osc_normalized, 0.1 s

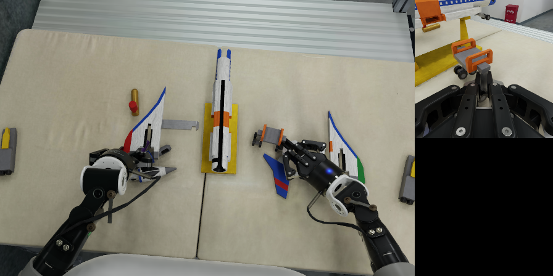R 491 -192 49, 70 65 -29, 68 -73 0, 12. L 417 181 101, 58 0 -81, 2 100 1, 39. Camera 98 -28 962, 39 3 -92, 8 -100 0

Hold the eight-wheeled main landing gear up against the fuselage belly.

[-0.024, 0.055, 0.001, 0.000, 0.007, 0.049, 1.00, 0.001, -0.028, 0.009, 0.000, 0.000, 0.000, 1.00]
